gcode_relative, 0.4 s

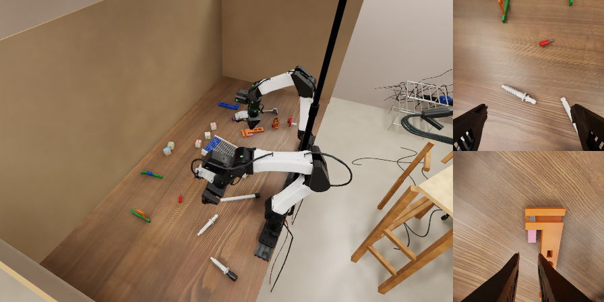R 314 -242 78, 4 -1 -100, 59 -81 3, 21. L 262 329 207, 50 10 -86, 16 -99 -2, 91. Camera -65 832 1046, 31 -62 -72, -90 -44 0

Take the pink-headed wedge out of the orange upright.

T1 G91 G1 X-0.7 Y-1.0 Z-12.4 A0.2 B0.8 C0.2 S20.3
T2 G91 G1 X0.6 Y-0.3 Z0.6 A0.0 B-0.1 C-0.1 S91.0
